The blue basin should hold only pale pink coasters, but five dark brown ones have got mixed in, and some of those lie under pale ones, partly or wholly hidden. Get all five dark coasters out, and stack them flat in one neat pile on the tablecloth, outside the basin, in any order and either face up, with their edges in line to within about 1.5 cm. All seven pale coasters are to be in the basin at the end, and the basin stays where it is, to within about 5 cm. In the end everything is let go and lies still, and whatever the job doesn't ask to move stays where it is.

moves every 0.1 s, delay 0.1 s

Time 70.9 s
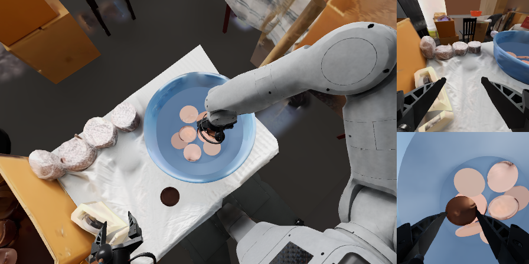C575 R517696303501600501400501491070e563567296 L433669222468559574591499541082e520656137

R497492499
R497496499
R498498499
R497499500
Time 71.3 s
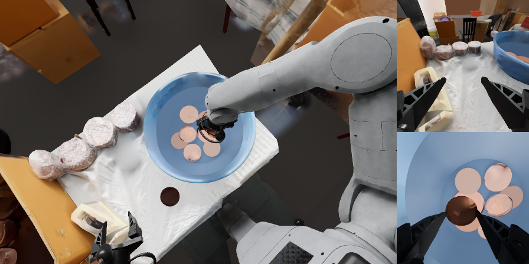C575 R516693303500600501400500491070e564564296 L433669222468559574591499541082e520656137

R497499500
R497499500
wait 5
R497493495500501500490
R495487491500502500490
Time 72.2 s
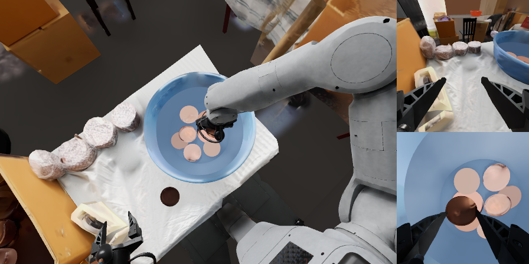C575 R516693302500600500400500491070e564564295 L433669222468559574591499541082e520656137

R486472481500505500490
R481460473500507500490
R475451467501507501490
R475450465501508501490e504479488
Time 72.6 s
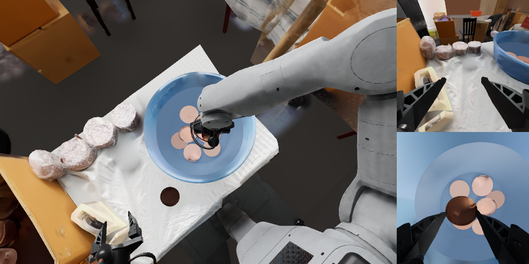C575 R510680293501600500400501500070e564557292 L433669222468559574591499541082e520656137

R471456459500508501490e498485489
R468463454499508501490
R465475450500507501490
R463483449501508501490
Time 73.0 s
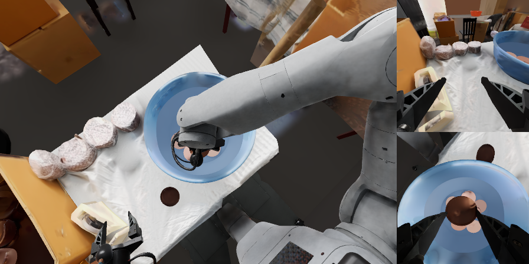C575 R498664275501600499401501514070e561551286 L433669222468559574591499541082e520656137

R463492446501507501490
R463498446500507501490e462514486
R464507446500508500490e460523486
R464513446499509500490
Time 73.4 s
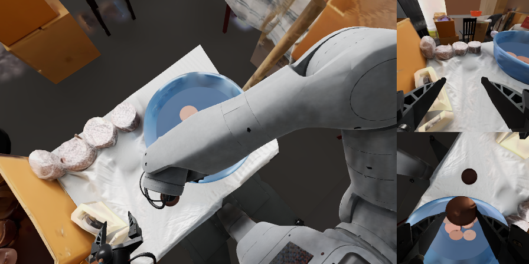C575 R483661254500600501404500527070e546554279 L433669222468559574591499541082e520656137

R471532455499507500490
R477547467500506501490
R490559481500505499490
R497563492499504499490
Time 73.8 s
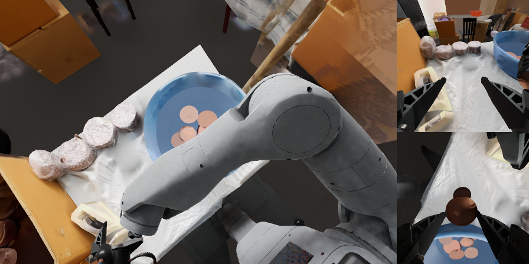C575 R472675237499600500407499536070e530567272 L433669222468559574591499541082e520656137

R501555498500504499490
R502545498e487523488
R500530499e490510486
R500519504501501500490
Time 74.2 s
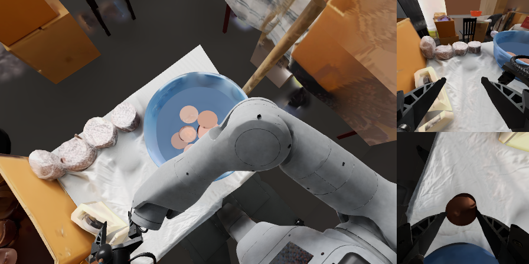C575 R471696234500600499408500540070e524581269 L433669222468559574591499541082e520656137

R499509503
R501503501
hold
hold
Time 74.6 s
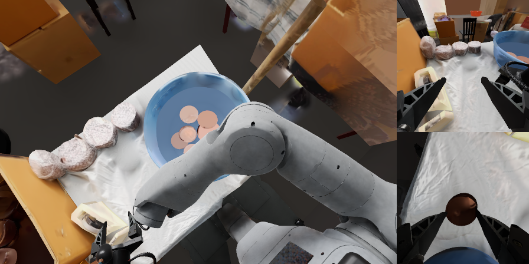C575 R471699235500600500409500541070e523583268 L433669222468559574591499541082e520656137

R500502501
R500503501
R500504501
R500505501e496496492
R500505501e496495491
R500503504
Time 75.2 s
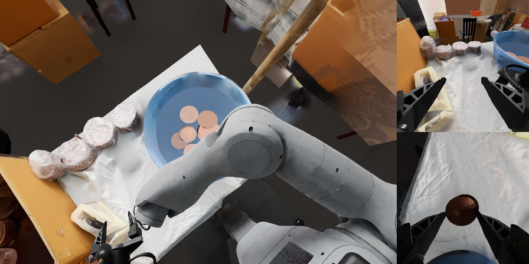C575 R471701234500600499409501541070e522583267 L433669222468559574591499541082e520656137

R499503504
R500505503
R500500500
hold
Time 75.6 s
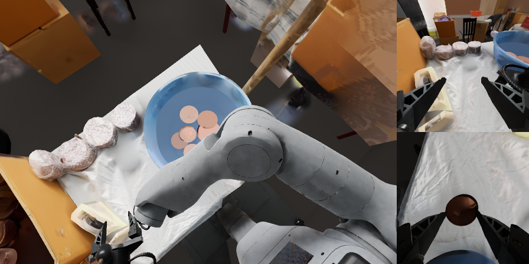C575 R471701234500600499409500541070e522582266 L433669222468559574591499541082e520656137

hold
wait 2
R500500500500500500514
R500500500499500500513
R500500500499500500509
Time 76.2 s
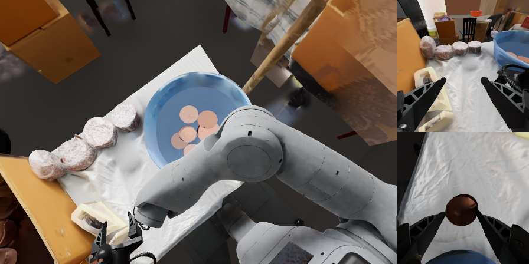C575 R471701234500600500409500541077e522582266 L433669222468559574591499541082e520656137

hold
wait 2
R500489501
R500479501
R498457501
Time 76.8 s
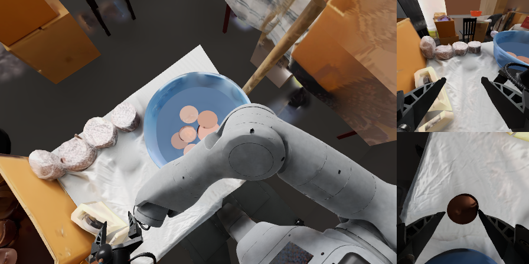C575 R471699234500600499409501541081e523579266 L433669222468559574591499541082e520656137

R499440500
R496439501
R497446501
R499463500
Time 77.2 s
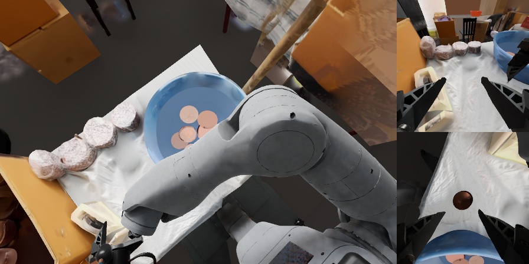C575 R471677235500600499409501541081e527566267 L433669222468559574591499541082e520656137

R498477500
R500490500
R499496500
hold
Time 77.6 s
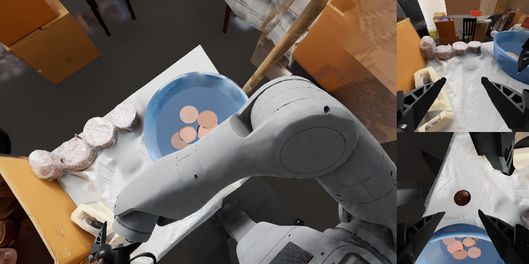C575 R471669235500600499409500541081e530560267 L433669222468559574591499541082e520656137

hold
hold
hold
hold
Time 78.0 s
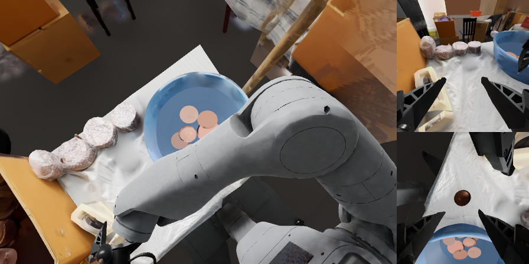C575 R471669235500600499409500541081e530560267 L433669222468559574591499541082e520656137

hold
hold
hold
hold
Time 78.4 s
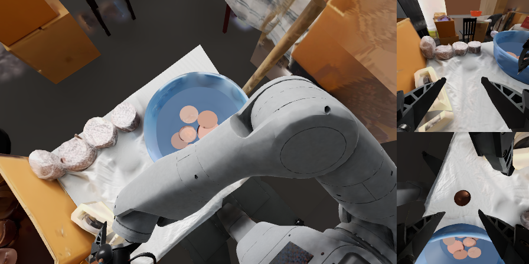C575 R471669235500600499409500541081e530560266 L433669222468559574591499541082e520656137

hold
hold
hold
hold
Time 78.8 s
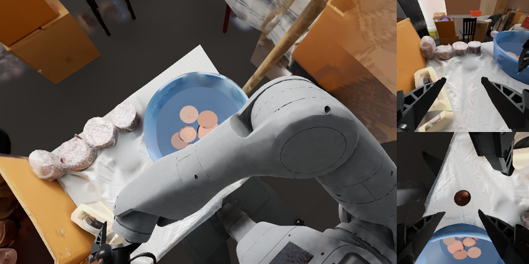C575 R471669235500600499409500541081e530560266 L433669222468559574591499541082e520656137

done
